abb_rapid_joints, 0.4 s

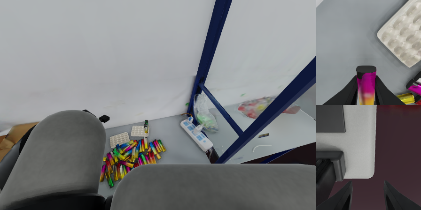R joints 54 19 1 -102 1 45 0, 67 -198 -167, -1 0 -100, 1 -100 0, 38. L joints 0 54 -9 -100 7 63 -39, 422 408 63, 10 -2 -99, -41 -91 -3, 19. Torso joints 720. Base. Camera 64 62 717, 70 1 -72, 0 -100 0
T_ROB_R: MoveAbsJ [54.3,19.3,1.4,-102.1,1.1,45.2,-0.4], vmax, fine, tool0;
T_ROB_R: g_MoveTo 38.3;
T_ROB_L: MoveAbsJ [0.2,53.8,-9.2,-99.7,6.5,63.2,-38.9], vmax, fine, tool0;
T_ROB_L: g_MoveTo 19.2;
Set_torso [720.0];
Set_base [0.0,0.0,0.0];

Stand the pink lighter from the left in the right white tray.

T_ROB_R: g_MoveTo 37.9;
T_ROB_L: MoveAbsJ [20.0,51.5,11.8,-120.9,19.2,64.3,-26.5], vmax, fine, tool0;
T_ROB_L: g_MoveTo 14.3;
